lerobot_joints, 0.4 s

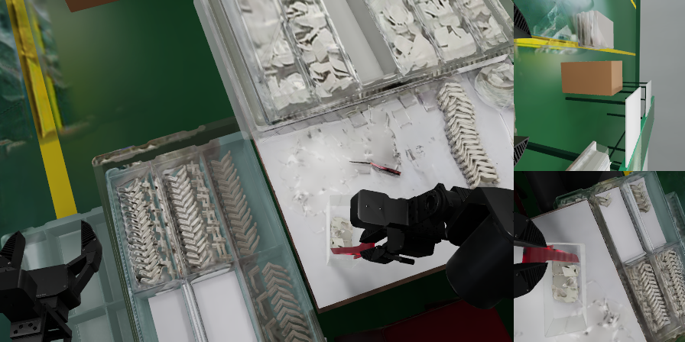R joints 1 -72 -6 -154 -19 83 67, 296 -262 93, 12 31 -94, 92 -39 -1, 16. L joints 2 7 9 -157 15 77 -3, 474 223 187, 95 -15 -28, -15 -99 2, 94. Camera 136 -1 969, 38 -13 -92, -32 -95 0
{"right_j1.pos": 0.9, "right_j2.pos": -72.0, "right_j3.pos": -5.8, "right_j4.pos": -154.5, "right_j5.pos": -18.5, "right_j6.pos": 83.3, "right_j7.pos": 66.6, "right_grip.pos": 17, "left_j1.pos": 2.0, "left_j2.pos": 7.4, "left_j3.pos": 9.0, "left_j4.pos": -157.0, "left_j5.pos": 15.4, "left_j6.pos": 76.6, "left_j7.pos": -3.2, "left_grip.pos": 100}

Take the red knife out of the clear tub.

{"right_j1.pos": 36.4, "right_j2.pos": -37.1, "right_j3.pos": -52.5, "right_j4.pos": -146.9, "right_j5.pos": -10.4, "right_j6.pos": 54.3, "right_j7.pos": 80.1, "right_grip.pos": 0, "left_j1.pos": 2.0, "left_j2.pos": 7.4, "left_j3.pos": 9.0, "left_j4.pos": -157.0, "left_j5.pos": 15.4, "left_j6.pos": 76.6, "left_j7.pos": -3.2, "left_grip.pos": 100}
